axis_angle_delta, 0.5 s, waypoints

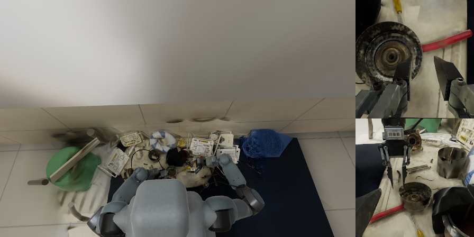R 319 -129 176, 0 94 -34, 100 0 0, 101. L 255 1 61, 3 -67 -74, -98 -16 12, 27. Camera 32 -42 1548, 45 -3 -89, -4 -100 1

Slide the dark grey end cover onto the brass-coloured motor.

right position: 0.0 0.0 0.0; rotation: -1.00 -0.07 0.06 0.1
left position: 0.0 -1.4 -2.1; rotation: -0.63 0.76 0.12 1.2; gripper: 0.0
